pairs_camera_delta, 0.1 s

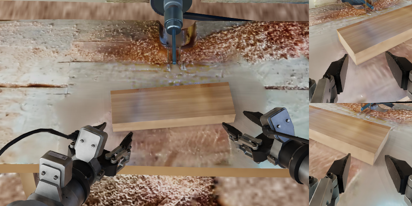R 157 33 934, -49 -35 79, 83 -46 31, 51. L -71 54 920, 35 -42 84, 92 31 -23, 51. Camera 814, 0 -58 -82

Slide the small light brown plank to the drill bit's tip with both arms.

R: position x=-9 y=-1 z=+18 rotation rx=-0.1 ry=-0.2 rz=+0.1 grip=-1 | L: position x=+3 y=-3 z=+21 rotation rx=-0.2 ry=-0.5 rz=+0.2 grip=-1
